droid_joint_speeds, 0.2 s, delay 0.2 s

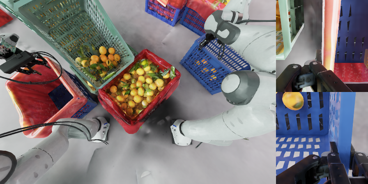R joints -10 19 1 -92 -2 111 -45, 651 -501 291, 1 -3 -100, -60 80 -2, 15. L joints -4 -31 29 -124 15 96 -25, 345 619 424, 0 1 -100, -72 70 0, 60. Camera 67 -2 915, 29 3 -96, 3 -100 -2

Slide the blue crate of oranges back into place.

[0.00, 0.00, 0.00, 0.01, 0.00, 0.00, 0.00, 1.00, 0.00, 0.00, 0.00, 0.00, 0.00, 0.00, 0.00, 0.32]
